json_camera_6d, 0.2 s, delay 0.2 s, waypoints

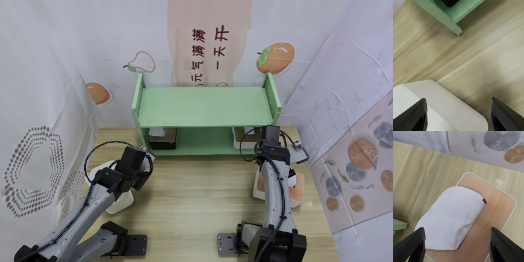R 316 131 830, 59 27 76, 31 79 -53, 63. L -227 151 866, -8 3 100, 81 58 4, 59. Camera 951, 1 -57 -82
{"right": {"position": [0.316, 0.131, 0.830], "rotation": [0.742, -0.546, -0.388, 0.309, 0.793, -0.526], "gripper": 0.063}, "left": {"position": [-0.227, 0.151, 0.866], "rotation": [0.580, -0.812, 0.068, 0.811, 0.583, 0.044], "gripper": 0.059}}

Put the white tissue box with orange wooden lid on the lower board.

{"right": {"position": [0.300, 0.186, 0.840], "rotation": [0.663, -0.228, -0.713, -0.254, 0.828, -0.500], "gripper": 0.064}, "left": {"position": [-0.287, 0.214, 0.797], "rotation": [0.878, -0.405, 0.256, 0.466, 0.846, -0.260], "gripper": 0.059}}
